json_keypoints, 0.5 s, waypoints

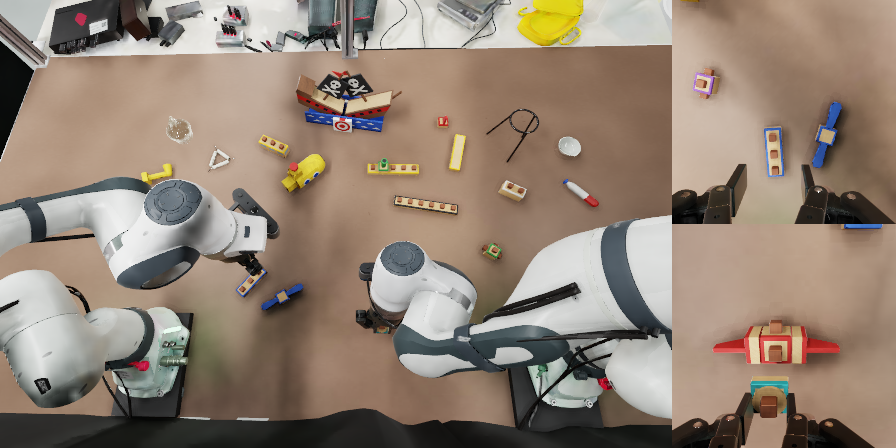R 23 -79 87, -30 1 -95, 1 -100 -1, 30. L 173 239 203, 0 1 -100, -70 -72 -1, 49. Camera 10 0 946, 31 4 -95, 1 -100 -4
{"right": {"points": [58.3, -80.8, 201.6, 22.4, -54.2, 87.4, 22.7, -104.7, 86.7]}, "left": {"points": [173.1, 238.4, 322.6, 149.3, 214.2, 202.3, 197.7, 263.9, 202.8]}}

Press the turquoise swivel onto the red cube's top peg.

{"right": {"points": [64.0, -80.7, 207.5, 32.5, -70.4, 91.7, 32.6, -90.4, 91.7]}, "left": {"points": [173.1, 238.9, 322.4, 149.4, 214.1, 202.3, 197.8, 263.8, 202.6]}}
